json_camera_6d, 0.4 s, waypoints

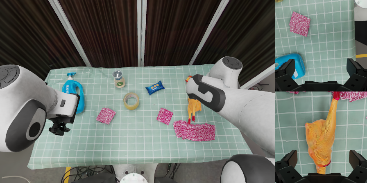R 344 34 827, 1 42 91, -100 -2 2, 85. L -268 107 589, 1 42 91, -9 91 -42, 85. Camera 890, -2 -43 -90
{"right": {"position": [0.344, 0.034, 0.827], "rotation": [-0.031, 0.905, -0.424, -0.999, -0.024, 0.021], "gripper": 0.085}, "left": {"position": [-0.268, 0.107, 0.589], "rotation": [0.996, 0.074, -0.044, -0.086, 0.905, -0.416], "gripper": 0.085}}

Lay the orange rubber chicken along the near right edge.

{"right": {"position": [0.348, 0.030, 0.843], "rotation": [-0.083, 0.899, -0.429, -0.996, -0.065, 0.057], "gripper": 0.085}, "left": {"position": [-0.268, 0.107, 0.589], "rotation": [0.996, 0.074, -0.044, -0.086, 0.905, -0.416], "gripper": 0.085}}
